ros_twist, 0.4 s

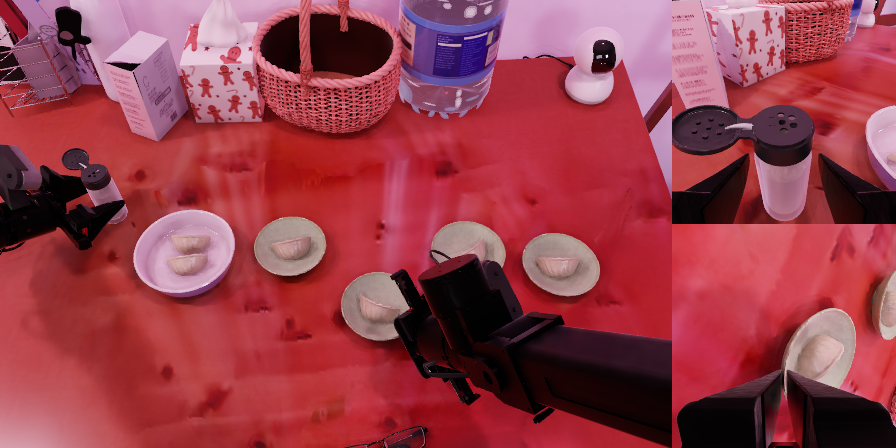R 360 -59 25, 48 38 -79, 61 50 61, 4. L 552 373 46, 69 -63 -35, -68 -73 -1, 57. Camera 8 -18 708, 60 6 -79, 6 -100 -3

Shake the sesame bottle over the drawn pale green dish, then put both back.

right_twist: {linear: {x: 0.052, y: 0.000, z: 0.002}, angular: {x: 0.00, y: 0.02, z: 0.00}}
right_gripper: {position: 0.000}
left_twist: {linear: {x: -0.035, y: 0.025, z: 0.014}, angular: {x: -0.01, y: 0.00, z: -0.01}}
left_gripper: {position: 0.058}
